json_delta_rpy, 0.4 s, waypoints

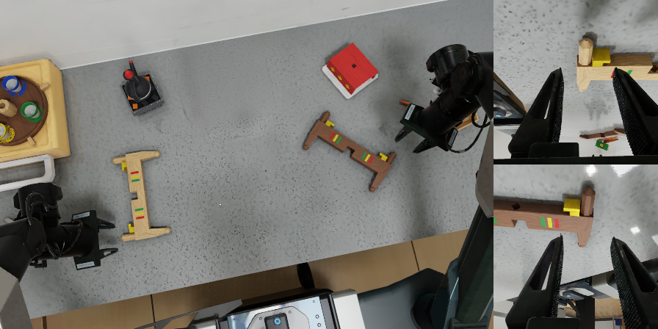R 344 -349 93, -16 22 -96, -68 -73 -5, 37. L 275 299 62, -1 -34 -94, 100 -2 0, 40. Camera 199 27 902, 20 -4 -98, -20 -98 0

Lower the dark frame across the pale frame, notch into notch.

{"right": {"position": {"x": 1.2, "y": -4.3, "z": -34.0}, "rotation": {"roll": 1.2, "pitch": 5.5, "yaw": -2.5}, "grip": 0.41}, "left": {"rotation": {"roll": -0.1, "pitch": -0.1, "yaw": 0.4}}}
